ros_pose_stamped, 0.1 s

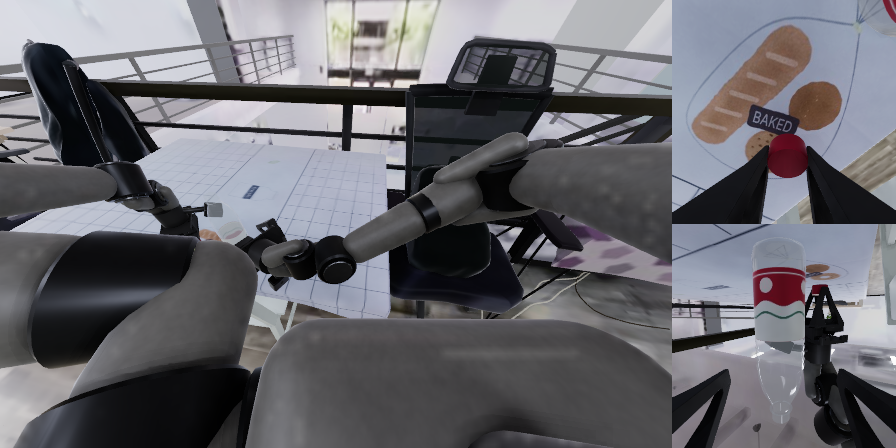R 341 279 127, 59 75 -30, -78 62 1, 89. L 403 470 37, -1 -1 -100, -88 -47 1, 29. Base. Camera 67 60 471, 69 0 -73, 0 -100 0
right_pose: {position: {x: 0.3408, y: 0.2785, z: 0.1269}, orientation: {x: -0.348, y: 0.728, z: 0.258, w: 0.531}}
right_gripper: {position: 0.0886}
left_pose: {position: {x: 0.4026, y: 0.4699, z: 0.0375}, orientation: {x: 0.857, y: -0.516, z: -0.003, w: 0.006}}
left_gripper: {position: 0.0290}
base: {forward: 0.0000, left: 0.0000, turn_left: 0.000}

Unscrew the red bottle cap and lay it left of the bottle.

right_pose: {position: {x: 0.3243, y: 0.2577, z: 0.1370}, orientation: {x: -0.348, y: 0.728, z: 0.259, w: 0.531}}
right_gripper: {position: 0.0900}
left_pose: {position: {x: 0.4043, y: 0.4678, z: 0.0238}, orientation: {x: 0.853, y: -0.521, z: -0.001, w: 0.007}}
left_gripper: {position: 0.0000}
